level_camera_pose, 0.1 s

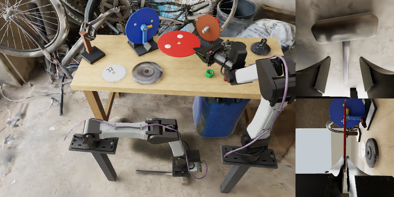R 183 646 789, -63 0 77, -1 100 -1, 4. L 89 1268 465, 11 99 -1, -9 0 -100, 64. Camera 1332, -5 78 62, 100 6 0
R546662447437500577499600499004 L522817366511599499491500400064

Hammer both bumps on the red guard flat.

R546662447437500577499600499000 L520819366509600499491500400065
